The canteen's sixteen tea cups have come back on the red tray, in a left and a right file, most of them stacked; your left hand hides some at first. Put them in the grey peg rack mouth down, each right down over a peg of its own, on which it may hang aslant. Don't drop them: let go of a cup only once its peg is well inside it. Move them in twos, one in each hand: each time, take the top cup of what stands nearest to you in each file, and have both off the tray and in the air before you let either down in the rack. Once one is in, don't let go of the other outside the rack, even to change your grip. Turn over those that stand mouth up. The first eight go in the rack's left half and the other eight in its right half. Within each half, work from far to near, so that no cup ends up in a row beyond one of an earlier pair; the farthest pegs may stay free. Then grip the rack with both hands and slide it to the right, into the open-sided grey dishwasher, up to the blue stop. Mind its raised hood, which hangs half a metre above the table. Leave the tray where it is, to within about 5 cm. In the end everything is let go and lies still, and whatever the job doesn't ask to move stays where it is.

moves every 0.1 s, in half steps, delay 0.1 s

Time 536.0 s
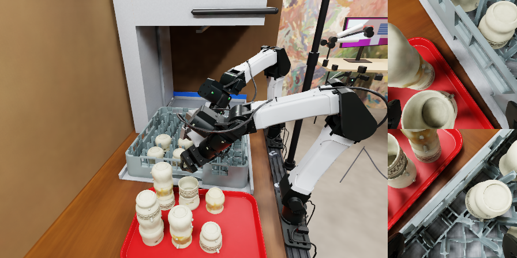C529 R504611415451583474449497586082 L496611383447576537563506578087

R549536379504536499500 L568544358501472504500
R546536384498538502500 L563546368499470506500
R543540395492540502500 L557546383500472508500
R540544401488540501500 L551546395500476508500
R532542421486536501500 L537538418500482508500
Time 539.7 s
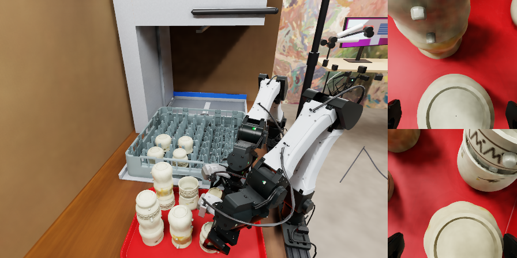C529 R515639377448584486477502597082 L507639345445581523539500592087

R497514505
R502506500 L496498499
L496496499
R502496498 L496496499
R502496498 L495496497
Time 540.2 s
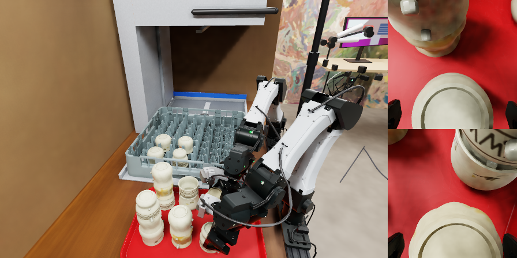C529 R514641378450586487477501597082 L508640346447582522538500592087

R500496498 L495496497
R499496496 L495496497
R499496496 L495494497
R500496498 L495494497
L498496498
hold
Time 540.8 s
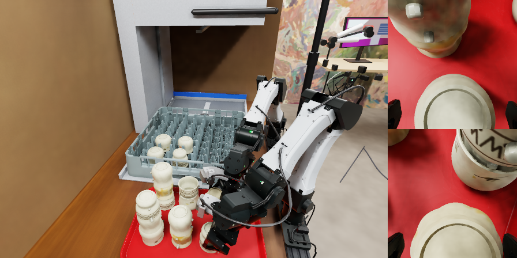C529 R514641378450585487477501597082 L507640345446581522538500592087

hold
R500498500500500502460 L500498500500500500460
R500500500500500500460 L500498500500500500460
R500500500500500500460 L500498500500500500460
R500500500500500500460 L500498500500500500460
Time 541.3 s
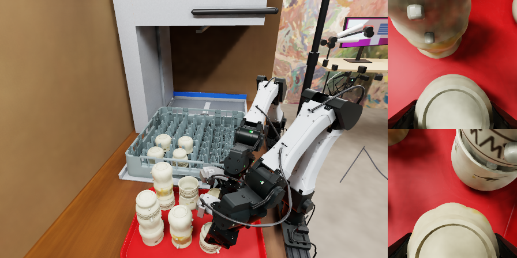C529 R514641378450585487477501597064 L507640345446581522538500592055

R500500500500500500460 L500498500500500500460
L500498500500500500460
hold
hold
R504488499 L500488498497498505490
R506478501498500502490 L503478497497498507490
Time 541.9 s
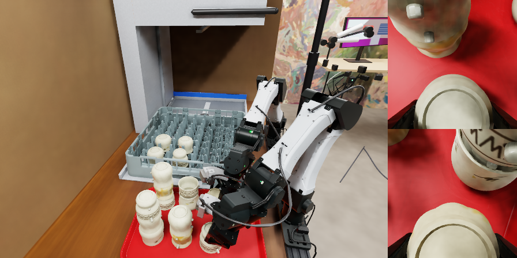C529 R514641378450586487477501597064 L507640345447582522538500592055

R511456502 L509456494495496513490
R515434503495500505490 L512440491494494518490
R515400513480502502490 L514426509492496518490
R514368519466504501490 L514422528493502516490
R510342537451504498490 L508418556495510513490
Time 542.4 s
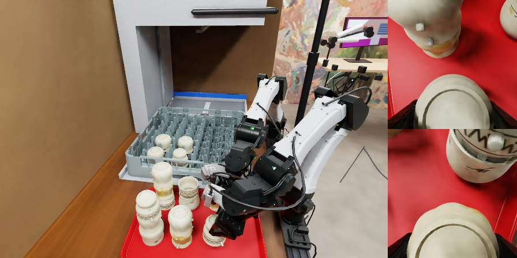C529 R517636381452587486476502597064 L511629347441579518537506593055

R505334550440506497490 L504416573494516511490
R497350579441504494490 L502420594496522509490
R500372594446498495490 L500424604498524509490
R507404609461488500490 L497430617502526510490
R514426620473478508490 L494438624504528509490
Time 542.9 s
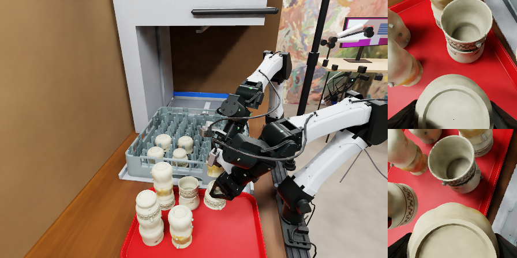C529 R515609397452578460480535592064 L512613370442576530558511581055

R514452630490470521490 L489450629506528507490
R513468634502466528490 L484458632508526507490
R513488634517464533490 L478474634509520504490
R510500633527462537490 L479488631511516502490
R509510625531464540490 L482502623510510498490
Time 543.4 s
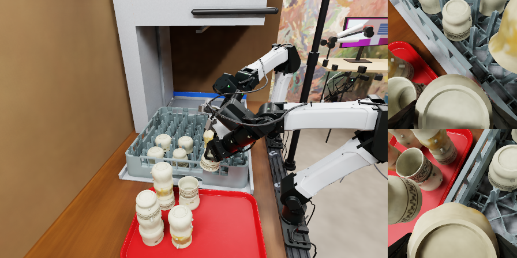C529 R514606427447573456465528589064 L510606402450571549577511562055

R507516617535466539490 L481512612509506494490
R508516594534468534490 L481518592509502494490
R507514578531472528490 L482520578509498494490
R509504543519478522490 L487510544505496497490
R510494516509484514490 L490500521504494499490
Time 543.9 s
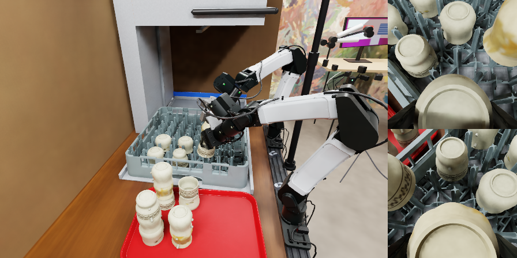C529 R513611448440572464451502587064 L509611422458571556582505556055

R510488498502488510490 L489490505502494502490
R510488498498492509490 L489488505503496503490
R508488498497494507490 L489490505
R508488498495496507490 L490492502
R506490499497498505490 L492494502
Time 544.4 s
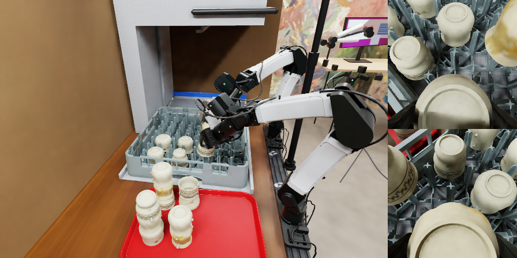C529 R514610448440570463446499584064 L508610422456571556581504558055

R506496499 L494496501
L496498501
hold
hold
hold
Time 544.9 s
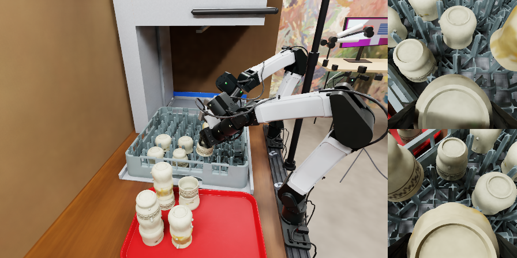C529 R514610448439570462446499584064 L508610422455570556581505559055

hold
R498516500501500496490 L500514502497500497490
R498532500504500489490 L501528504494500493490
R494564499506498480490 L499556506487502486490
R491596498511496473490 L499574506484504483490
R491600498511496473490 L499574506484504483490
R493588497509496477490 L499564504487504486490
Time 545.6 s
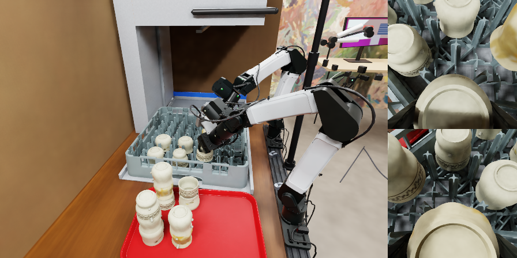C529 R513621448447577464445501583064 L507621423463578550581502558055

R496562499507498484490 L500542502492504493490
R498548500505498487490 L500528502495504497490
R500530502504498491490 L504514499
R500522500503498493490 L505514497495504497490
R498518500 L505510497
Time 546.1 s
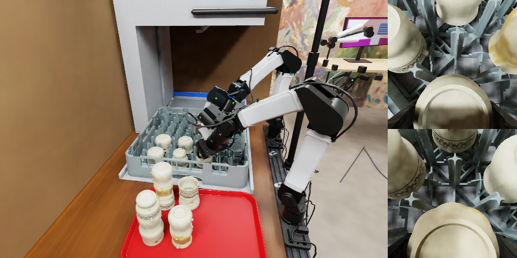C529 R513627448452580465444502583064 L506626424465580548581500558055

R498518500 L505510497
R498518500 L505506497
R498518502 L505506497
R498512502 L505506497
R498504500 L506504499
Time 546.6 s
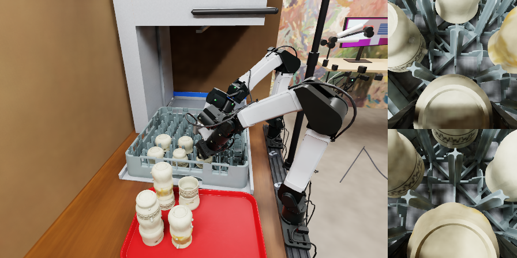C529 R513629448454582466444503583064 L506626424466581548582501557055

L504504499
L504502499
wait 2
R498496498
R498496498
R498496498
R498496498
R498496498
R498496498500500502527 L502502500500500500531
R498496498500500502527 L500502500500500500531
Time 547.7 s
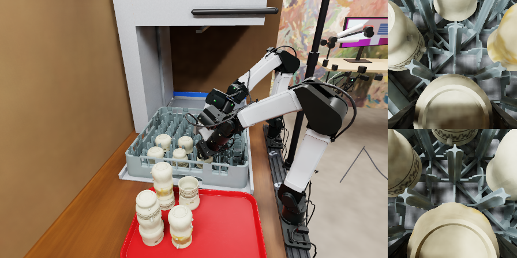C529 R513630448454582466444503583067 L507627424466581547582501557060

R498496498500500502522 L502502500500500500524
hold
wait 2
R500488502499502504500 L500488500503498503500
R500474502497502507500 L500476500505498505500
R500452502495504513500 L500452498511498512500
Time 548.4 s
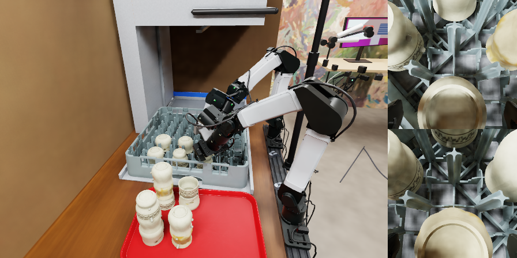C529 R513629448453581465444503583090 L507626424466581548583501556084

R498428500492504520500 L498430498516496517500
R500414502491506524500 L500416498521494520500
R501412504489506525500 L500416498520494518500
R498416500477512517500 L497430486518490517500
R495422497465514510500 L493442477515488513500
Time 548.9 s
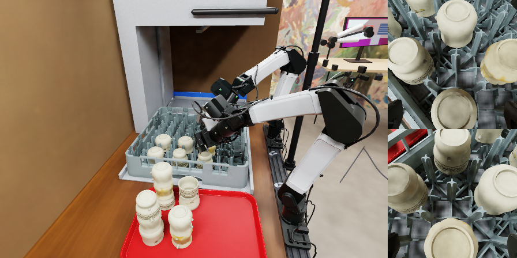C529 R512614448441571461445500584090 L507611424456570556581505558084

R489426488449518501500 L487458460513482512500
R484426483435520494500 L484474446510480508500
R485428479422520482500 L478494429507474505500
R486430474414518474500 L479506423504472501500
R486434472408516463500 L480516418504470499500
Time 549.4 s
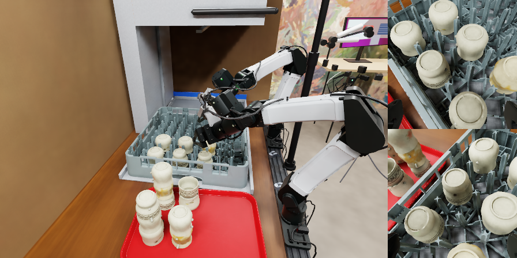C529 R507601446436554446457532584090 L504604416445562555574507566084

R485442470404512455500 L478520417503468497500
R486456472406506445500 L477526415503468497500
R488462474407502438500 L479530414501468496500
R487462478410496434500 L481534414501468496500
R488464480413492431500 L482534416503468495500
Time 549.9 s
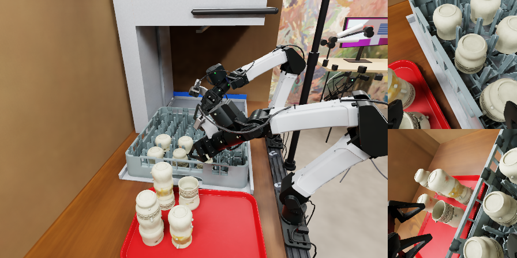C529 R501590442442532425477581553090 L499607400435562544560506580084

R488470484422488431500 L485536419503468495500
R491474488429484429500 L485536423503470495500
R494478489438482432500 L489534431503472495500
R494482493445482436500 L490534435503474495500
R497488495457484444500 L494530446503478495500
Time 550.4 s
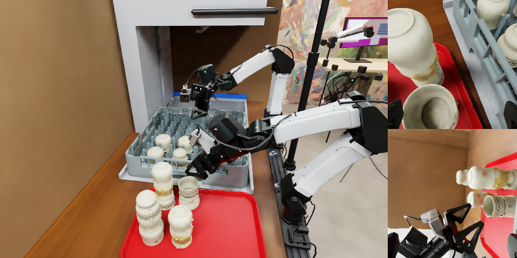C529 R495583441456514411506599513090 L495612385428562532544505590084

R498494498466484448500 L496528454503482495500
R500498500478490464500 L501524469503488495500
R502500502487494478500 L504520481501492496500
R504502501493496487500 L506518489501494496500
R502504502496498491500 L506516489501494496500
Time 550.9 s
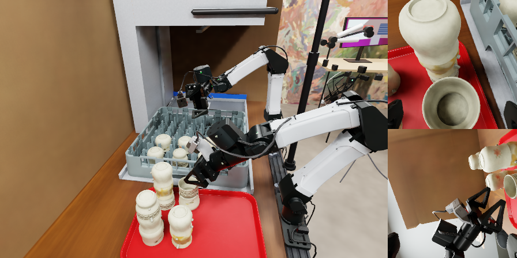C529 R495582440464510407525597500090 L494613381427562528539505592084

R499504504499498494500 L506516489503494495500
R499506504 L504516489501494496500
R499506504 L504512491
R498506502 L501506494
R500506500 L501504494
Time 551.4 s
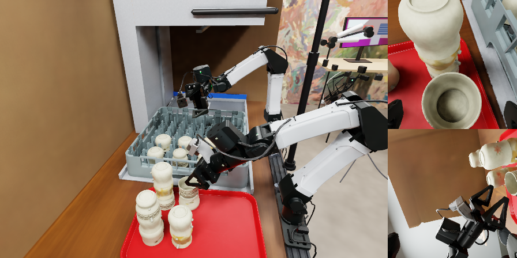C529 R495582440465510407527596500090 L495615380427563527537503593084

L499502496
hold
hold
hold
L496512501500500498500
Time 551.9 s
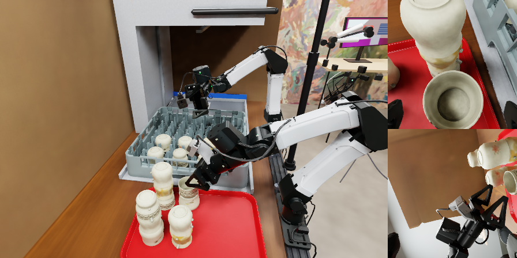C529 R495583440465510407528596500090 L495615380427563527537503593084

L490524502499502494500
L485550505497502486500
L479570507496504480500
L481570508494504483500
L486560509495504485500
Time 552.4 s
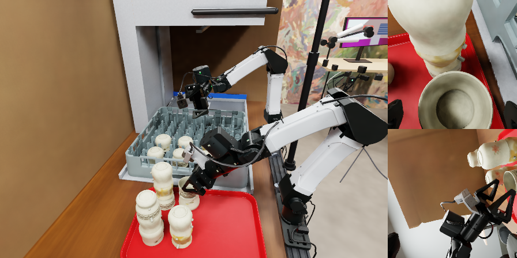C529 R495583440465510407528596500090 L491624380432569526537501593084

L492540508496504491500
L495530507496504493500
L497516507
L500510508
L500506508
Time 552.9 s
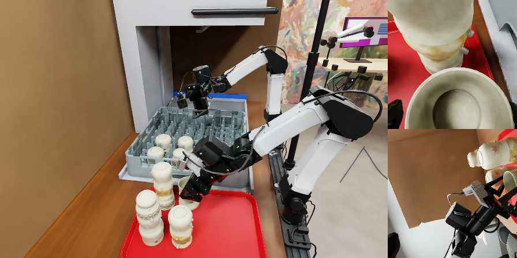C529 R495583440465510407528596500090 L490629381435571526537500593084

L499506506
L499506504
L499506506
L499504504
L499500504
L499498504
